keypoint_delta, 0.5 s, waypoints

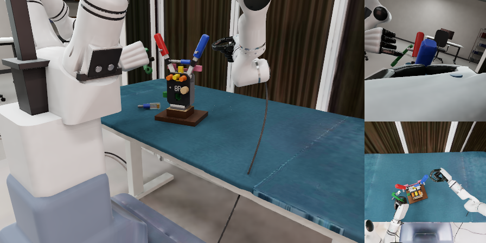R 102 92 995, -87 -14 48, 50 -27 82, 0, tips -6 103 108, -25 106 143, -24 69 86, -40 74 73, -55 78 62. L -141 155 1059, 25 23 94, 92 -35 -16, 12, tips -13 98 114, 3 113 148, 10 72 83, 28 75 80, 45 79 71. Camera 377, 0 35 94, 100 0 0

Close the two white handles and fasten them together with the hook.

R500500500500499500500499500t500500501i500500500 L525493488482366492508361496t500500500
